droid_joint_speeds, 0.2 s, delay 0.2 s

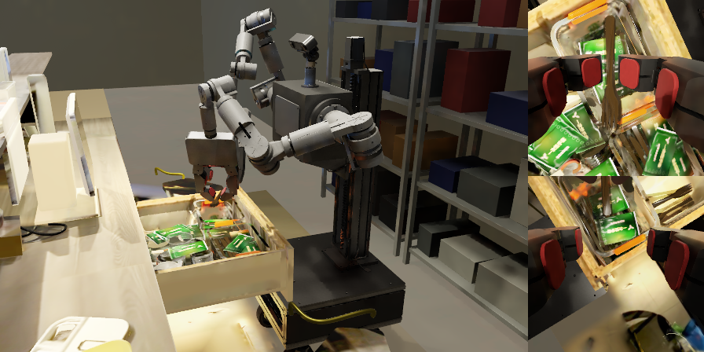R joints 69 83 -36 -122 -34 -29 -166, 389 -126 9, 22 36 -91, 85 -53 0, 106. L joints -158 -110 142 -71 -64 108 39, 430 -6 -25, -16 -28 -95, -86 50 0, 3. Torso joints 371. Base. Camera 825 1629 676, -31 -89 -34, -94 33 0

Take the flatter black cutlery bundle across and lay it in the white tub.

[-0.53, 0.31, 0.11, 0.27, -0.76, 0.21, 0.62, 0.38, 0.00, 0.00, 0.00, 0.00, 0.00, 0.00, 0.00, 1.00, 0.000, 0.000, 0.000, 0.00]
